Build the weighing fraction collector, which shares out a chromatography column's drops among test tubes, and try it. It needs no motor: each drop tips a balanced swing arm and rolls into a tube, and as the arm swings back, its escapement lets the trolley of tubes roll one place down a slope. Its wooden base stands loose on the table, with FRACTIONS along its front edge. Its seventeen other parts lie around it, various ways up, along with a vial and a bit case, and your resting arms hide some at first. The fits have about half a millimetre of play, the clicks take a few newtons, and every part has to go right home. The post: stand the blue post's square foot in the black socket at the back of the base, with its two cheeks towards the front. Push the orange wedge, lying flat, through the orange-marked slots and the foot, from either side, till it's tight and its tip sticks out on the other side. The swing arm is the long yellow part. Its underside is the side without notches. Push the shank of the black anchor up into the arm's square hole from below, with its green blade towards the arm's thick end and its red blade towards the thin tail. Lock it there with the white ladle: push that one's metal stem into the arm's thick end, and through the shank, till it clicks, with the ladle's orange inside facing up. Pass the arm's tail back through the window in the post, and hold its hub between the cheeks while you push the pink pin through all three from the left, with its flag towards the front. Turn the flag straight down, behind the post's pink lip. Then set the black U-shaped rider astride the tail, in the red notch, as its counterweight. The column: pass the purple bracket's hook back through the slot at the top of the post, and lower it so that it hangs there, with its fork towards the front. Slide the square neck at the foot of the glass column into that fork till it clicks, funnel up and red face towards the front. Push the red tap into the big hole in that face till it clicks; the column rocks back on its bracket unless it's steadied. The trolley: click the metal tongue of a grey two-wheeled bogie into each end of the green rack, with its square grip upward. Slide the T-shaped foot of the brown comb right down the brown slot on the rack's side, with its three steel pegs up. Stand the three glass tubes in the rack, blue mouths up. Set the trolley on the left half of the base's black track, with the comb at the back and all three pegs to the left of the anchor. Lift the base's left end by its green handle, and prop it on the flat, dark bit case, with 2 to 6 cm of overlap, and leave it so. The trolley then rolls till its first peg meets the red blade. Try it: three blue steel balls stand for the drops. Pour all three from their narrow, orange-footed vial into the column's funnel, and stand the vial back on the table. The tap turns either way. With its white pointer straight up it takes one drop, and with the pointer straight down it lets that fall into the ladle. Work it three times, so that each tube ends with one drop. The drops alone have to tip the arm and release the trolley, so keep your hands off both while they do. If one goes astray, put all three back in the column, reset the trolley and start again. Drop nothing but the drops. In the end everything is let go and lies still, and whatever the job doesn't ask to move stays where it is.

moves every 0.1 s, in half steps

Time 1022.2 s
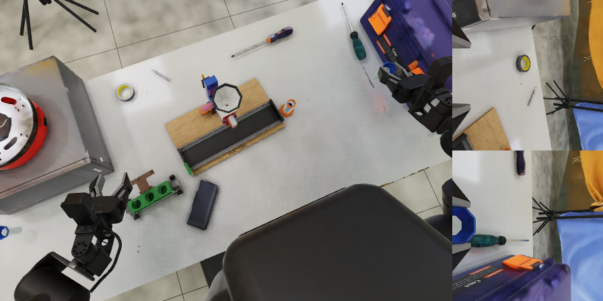C579 R627690354470543585594498534040e647598270 L425681269494553584600500507060e403588176

R432444418523464502490 L478498484500492500500
R430466406526460503490 L491502495
R421492401525456501490
R419504402526456499490
R421508409523458500490
